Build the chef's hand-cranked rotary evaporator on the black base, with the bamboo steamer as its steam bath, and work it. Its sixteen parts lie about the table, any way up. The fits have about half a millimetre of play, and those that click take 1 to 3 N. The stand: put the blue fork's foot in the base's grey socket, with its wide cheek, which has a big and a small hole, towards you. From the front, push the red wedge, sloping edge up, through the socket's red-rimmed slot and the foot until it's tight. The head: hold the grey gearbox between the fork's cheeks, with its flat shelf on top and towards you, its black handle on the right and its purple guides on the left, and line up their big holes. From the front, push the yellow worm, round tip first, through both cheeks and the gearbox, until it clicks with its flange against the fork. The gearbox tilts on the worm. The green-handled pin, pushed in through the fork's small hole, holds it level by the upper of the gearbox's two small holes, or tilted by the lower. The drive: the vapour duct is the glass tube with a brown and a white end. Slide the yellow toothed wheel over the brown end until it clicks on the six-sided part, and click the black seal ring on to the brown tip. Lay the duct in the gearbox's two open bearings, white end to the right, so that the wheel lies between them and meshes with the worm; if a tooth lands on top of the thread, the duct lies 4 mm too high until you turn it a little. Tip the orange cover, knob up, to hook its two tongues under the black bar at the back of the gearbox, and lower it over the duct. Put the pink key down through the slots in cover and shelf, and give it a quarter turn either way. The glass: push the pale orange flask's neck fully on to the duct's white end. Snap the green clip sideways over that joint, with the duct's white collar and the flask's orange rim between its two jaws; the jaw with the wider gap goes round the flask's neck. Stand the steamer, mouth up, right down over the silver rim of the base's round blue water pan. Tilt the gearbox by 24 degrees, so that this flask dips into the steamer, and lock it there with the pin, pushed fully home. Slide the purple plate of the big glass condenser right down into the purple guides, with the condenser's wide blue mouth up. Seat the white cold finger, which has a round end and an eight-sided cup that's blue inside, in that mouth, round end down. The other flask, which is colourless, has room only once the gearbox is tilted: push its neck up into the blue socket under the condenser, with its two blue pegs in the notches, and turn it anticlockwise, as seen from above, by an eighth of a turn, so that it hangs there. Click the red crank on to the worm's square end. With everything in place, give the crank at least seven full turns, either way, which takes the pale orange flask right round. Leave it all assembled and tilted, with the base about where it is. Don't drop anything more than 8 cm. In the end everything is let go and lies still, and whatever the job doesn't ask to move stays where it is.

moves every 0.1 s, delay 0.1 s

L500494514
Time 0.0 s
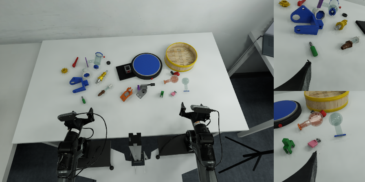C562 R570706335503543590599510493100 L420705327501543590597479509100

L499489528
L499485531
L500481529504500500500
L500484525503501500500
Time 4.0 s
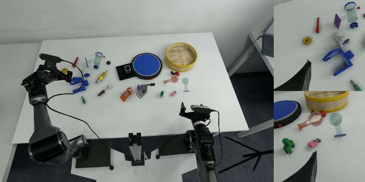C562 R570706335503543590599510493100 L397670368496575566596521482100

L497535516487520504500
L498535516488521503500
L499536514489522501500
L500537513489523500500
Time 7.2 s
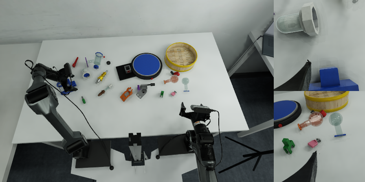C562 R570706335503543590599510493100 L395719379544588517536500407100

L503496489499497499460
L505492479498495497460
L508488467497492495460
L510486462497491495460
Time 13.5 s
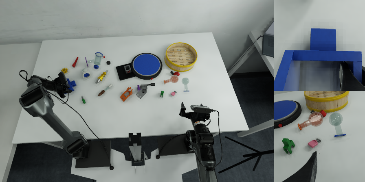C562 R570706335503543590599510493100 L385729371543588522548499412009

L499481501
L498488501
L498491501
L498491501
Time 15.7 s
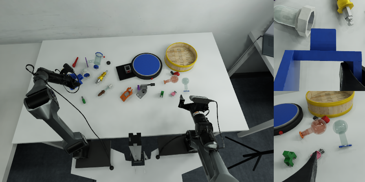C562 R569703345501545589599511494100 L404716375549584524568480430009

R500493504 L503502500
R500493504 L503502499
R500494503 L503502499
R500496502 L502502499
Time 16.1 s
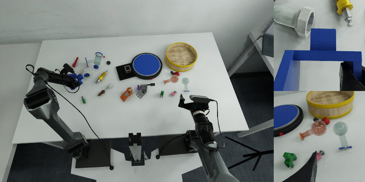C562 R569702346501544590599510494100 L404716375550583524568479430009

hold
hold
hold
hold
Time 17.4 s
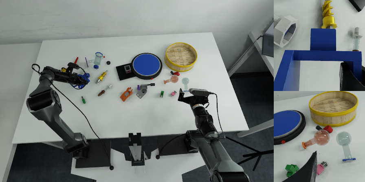C562 R568697353499544590599510496100 L417711375556579524576461448009

L502497500
L502497500
L502497499
L502498500
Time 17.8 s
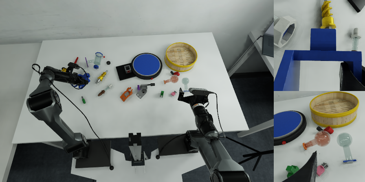C562 R568697353499544590599510496100 L417710375557579524576461448009

L501498500
hold
hold
hold
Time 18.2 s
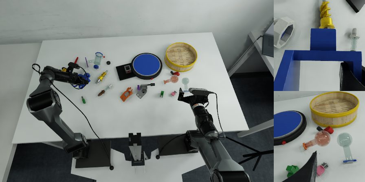C562 R568697353499544590599510496100 L418710375557579524576461448009

hold
R506494507497502498500 L507496500498497498492
R513487515496504496500 L515493499495494496492
R515481524491505494500 L523489498492490493492
R515479529488504493500 L528487496490488491492
R512482528486504493500 L526488496491489491492
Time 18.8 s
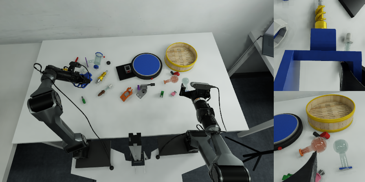C562 R571690360503549587600505494100 L424707375559577524577454456009

R501487528484500495500 L529486494489488490492
R491490529482495498500 L533484493487487489492
R477493528482489501500 L536483491485486488492
R467494525483484504500 L537483490484486488492
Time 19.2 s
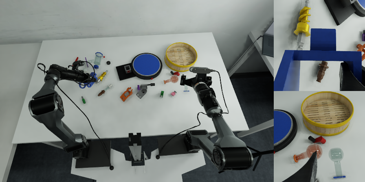C562 R570685371504563577600499496100 L434701374564573523576441474009

R473499515488487504500 L525488493488490492492
R470497512490486504500 L524488492488490492492
R465495513491484505500 L525488491487490492492
R470496511493486504500 L521490493489491493492
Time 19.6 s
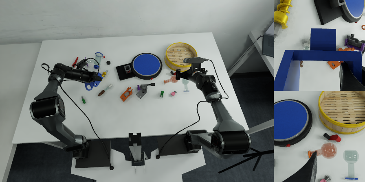C562 R560683377490572568599503511100 L443697372569569522572431491009

R467494510495485505500 L518492499489490493492
R464492510496483506500 L516493505488489493492
R469493508496485506500 L512495507490491494492
R467490508497484506500 L510496516489489494492
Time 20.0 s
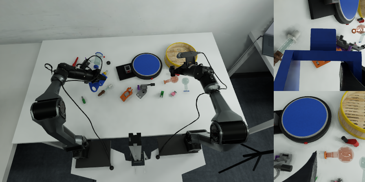C562 R550681380476574562596509527100 L449694371572566521566425508009

R463488508498482507500 L508498524488487494492
R469490506499485506500 L506500521489489496492
R467489506500483507500 L506501524488488496492
R463487508500481507500 L507502528487487495492
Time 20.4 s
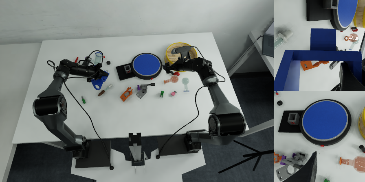C562 R541677383462573556590515542100 L452692377573564521560424525009

R471490506500485506500 L505503523490490496492
R473499512501484506500 L506503524489488495492
R474508520501482507500 L508503527487487495492
R475516528502480507500 L509503529486486494492
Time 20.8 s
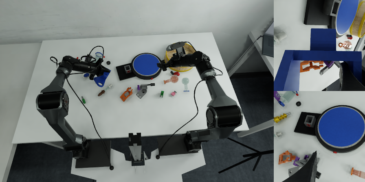C562 R531676387447570548579520558100 L454693384575563521551425541009

R479521531502481508500 L509503528486486494492
R484521529503484508500 L507503524488488495492
R486521529505486508500 L508504524488488495492
R488522530506486509500 L508504524488488495492
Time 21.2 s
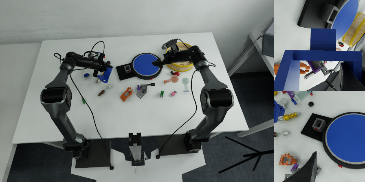C562 R525684397435565539566524571100 L457693391576561522540429559009

R490519527506488509500 L508504522489488496492
R492520527507489509500 L510505524487487495492
R493521527509490510500 L512505527486486494492
R495519525509492509500 L513506528484485493492
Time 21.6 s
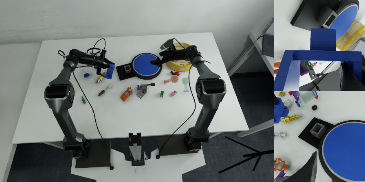C562 R523692406426558535556524579100 L460694396577560522530436570009

R498516522508493509500 L514507528482484492492
R499511517507495507500 L514507527482485492492
R500507514507496507500 L515508527482485492492
R499502507505497505500 L515508525482485492492
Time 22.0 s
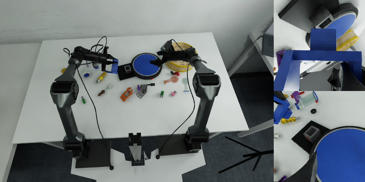C562 R522700413420550534550522584100 L465696404579557523513449585009

R499498503503498504500 L516508524482485492492
R499495500502499503500 L516508522482486492492
R499494500 L516508522483486492492
R499495499 L515509520483487493492
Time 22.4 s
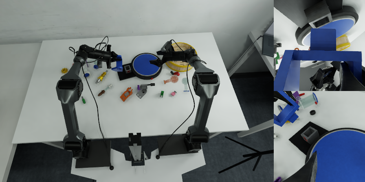C562 R522701415419548534548521585100 L471699411581554523494469595009

R499495499 L515509519484487493492
R499496499 L514509517484488493492
R500498499 L513508516485489494492
L508505513490492496492
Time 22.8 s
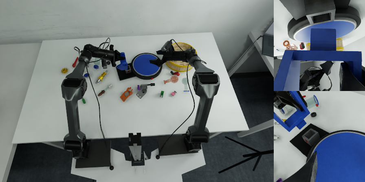C562 R521700415418546534547521586100 L475702416582552523482485597009

L506506510492493496492
L505507509494494497492
L505508509494494497492
L504506508496495498492
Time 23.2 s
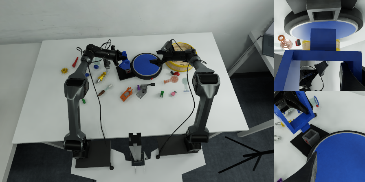C562 R522700415418546534547521586100 L477704418583551523476496597009

L503506507497496498492
L502507507498497498492
L502508507498497499492
L501508507499497499492
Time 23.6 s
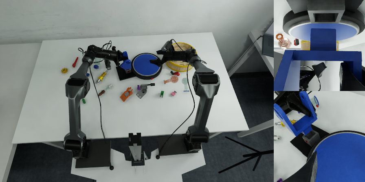C562 R522700415418546534547521586100 L478706418583551523474499597009

L501506506499497499492
L500503506
L500502505
L499502505
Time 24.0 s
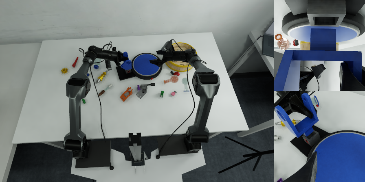C562 R522700414418546534547521586100 L479707419583550523473500596009

L499502505
L499502505
L499501504
L500500503
hold
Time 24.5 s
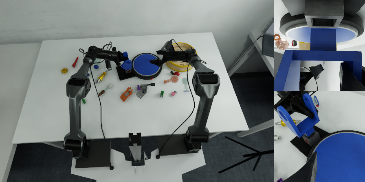C562 R522700414418546534547521586100 L479708420583550524472500596009

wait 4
L498502500
L496504499
L496505499
L496507499
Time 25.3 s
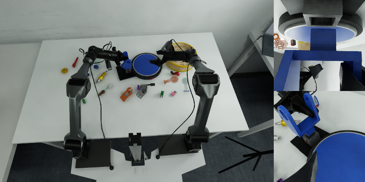C562 R522700414418546534547521586100 L479707420583550524472501596009

L496507500
L496508500
L496509500
L496509500
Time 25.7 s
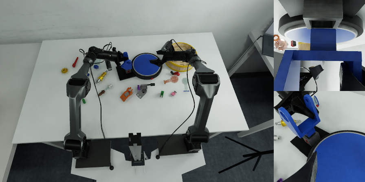C562 R522700414418546534547521586100 L479709420583550524472500596009

L496509500
L496509500
L496507500
L496506500
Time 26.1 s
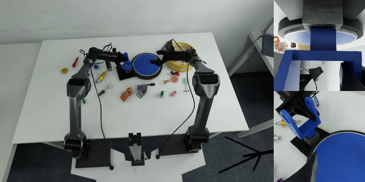C562 R522700414418546534547521586100 L479710420583550524472500596009

L496504499
L496504499
L496504499
L496504499
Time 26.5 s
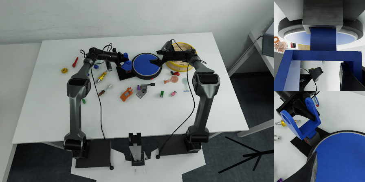C562 R522700414418546534547521586100 L479710420583549525471501596009

L497504499
L497504499
L498503499
L499503499
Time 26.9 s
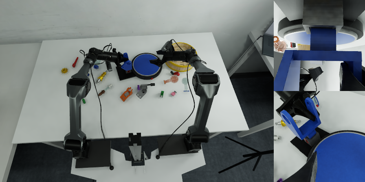C562 R522700414418546534547521586100 L479710420584549525471501596009

L499503499
L499503499
L499503499
L499503499
L499502499
L499502499
L499502499
L499502499
L499502500
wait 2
L499501499
L498500499500499501492
L498499499
L498499499
L499498500
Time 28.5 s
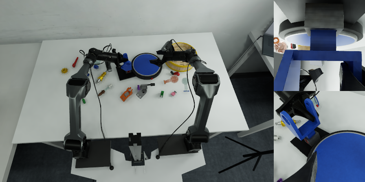C562 R522700414418546534547521586100 L478711419583550525471501596009

L498498500
L498498499
L498498499
L501499500
L503500500
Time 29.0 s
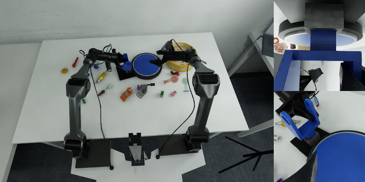C562 R522700414418546534547521586100 L478711419583550525471500596009

L504500500
L503500500
L503500500
L503500500
L503500500
L502500500
hold
L501503501500501500492
L501506501
L501509501
L501508501
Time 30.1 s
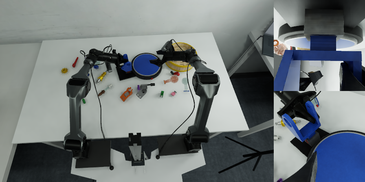C562 R522700414418546534547521586100 L478713419582551525471501596009

L501503500
L501502500
L502502500
L502503500
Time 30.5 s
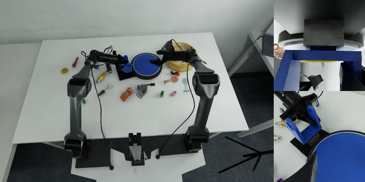C562 R522700414418546534547521586100 L478716419582551524471500596009

L501504500
L501503500
L501502500
L501502500
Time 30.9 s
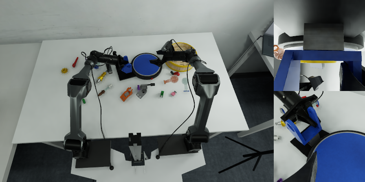C562 R522700414418546534547521586100 L478717419582551525471500596009

L501500500
L501498501
hold
hold
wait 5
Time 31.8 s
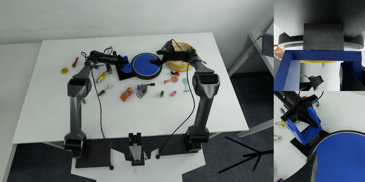C562 R522700414418546534547521586100 L478717419583551524472500596009

hold
L501499500500500499514
L501499501500500499513
L500499501500500499510
L500499500
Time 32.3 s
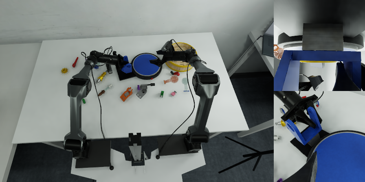C562 R522700414418546534547521586100 L478717419583550524472500596020

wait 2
L495497498
L489494497500500501500
L491495497
L489493497
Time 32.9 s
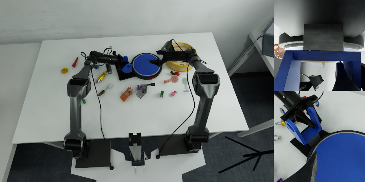C562 R522700414418546534547521586100 L477717419583550524472501596020

L489490497
L488489496
L489488497
L490488497
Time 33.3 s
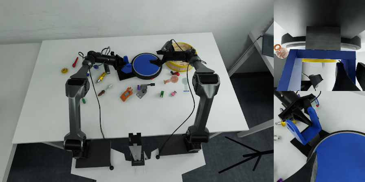C562 R522700414418546534547521586100 L474716418583551524472502596020

L491488497
L492488497
L493489497
L495491498
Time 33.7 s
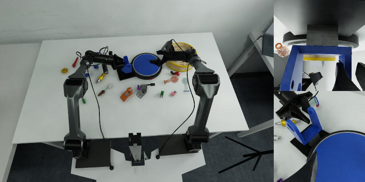C562 R522700414418546534547521586100 L471715417583551524472502596020

L497492498
L499493498
L499493499
L499493499
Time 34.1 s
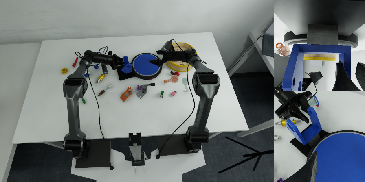C562 R522700414418546534547521586100 L471715417583551524472502596020

L499493499
L499494499
L499496499
hold
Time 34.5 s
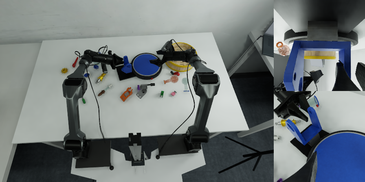C562 R522700414418546534547521586100 L471713417583551524472500596020

hold
hold
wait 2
R496498492501497497460 L496496497504502501500
R492496484502495493460 L492492494508504502500
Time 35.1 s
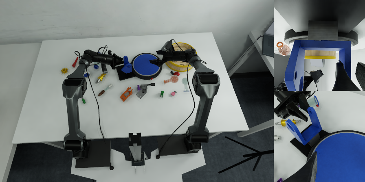C562 R522700414418546534547521586093 L471713417583551524472500596020

R489492471504491488460 L487486489514507504500
R488489462507488484466 L483481486518509504500
R491491472506491487479 L488485489514507503500
R494493471507490486493 L488485487515507503500
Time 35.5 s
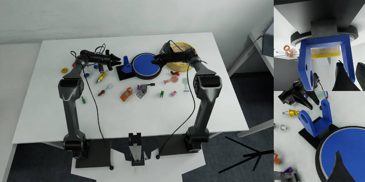C562 R519697404421554527540512591033 L466707412582551525481483597020

R495494467507490484500 L486484484516508504500
R497496475506492488500 L490488488513506503500
R498495473507491487500 L489486487515507503500
R499495468508490485500 L488485484516508504500
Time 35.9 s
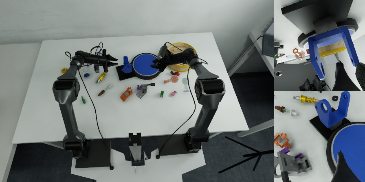C562 R518695395425562523531502595033 L462703407582552526490469594020

R502495462510488482500 L486483478520510504500
R503495460511487481500 L484481476521510505500
R506498463511488482500 L485482475522510505500
R507501465510488483500 L486483475522510505500
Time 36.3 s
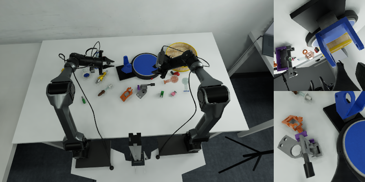C562 R519693381434573519516489598033 L457698399581552527504449586020

R508508470509489485500 L488485473522510505500
R508513474509490486500 L489486473521510505500
R507516479509492488500 L491488474521510505500
R507516483508493490500 L492489475521510505500
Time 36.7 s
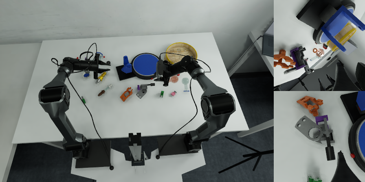C562 R522696372442579518504480598033 L453694390581551529516433573020

R506513488507494492500 L498491482521511505500
R505511490506494493500 L502493489521512504500
R503506495505496495500 L506494497521512504500
R502503499504498497500 L509495500521512504500
